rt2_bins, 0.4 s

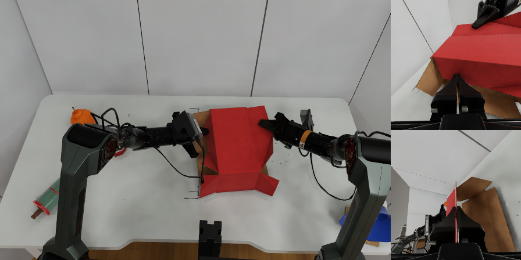R 436 -189 159, 62 74 -27, 3 -37 -93, 3. L 438 -6 109, 41 -83 -38, -91 -39 -13, 0. Camera -235 9 980, 62 1 -79, 2 -100 0

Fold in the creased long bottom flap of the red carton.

0 128 127 128 128 128 128 255 126 142 128 127 133 134 255
